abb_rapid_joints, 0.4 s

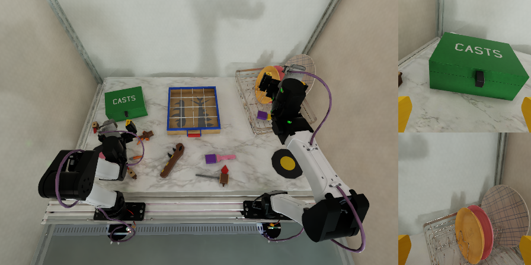R joints 10 68 59 1 25 6, 398 -322 362, 94 -31 -12, -31 -95 -5, 93. L joints 0 88 8 71 -18 -12, 344 346 125, 95 28 -13, 30 -94 17, 93. Camera -116 -2 854, 51 -2 -86, -1 -100 2
T_ROB_R: MoveAbsJ [10.1,67.8,58.9,1.1,25.3,6.4], vmax, fine, tool0;
T_ROB_R: g_MoveTo 93.0;
T_ROB_L: MoveAbsJ [-0.4,87.9,8.5,71.5,-17.9,-11.9], vmax, fine, tool0;
T_ROB_L: g_MoveTo 93.0;

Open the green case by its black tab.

T_ROB_L: MoveAbsJ [1.4,78.8,27.9,27.2,-13.1,-13.6], vmax, fine, tool0;
T_ROB_L: g_MoveTo 70.0;
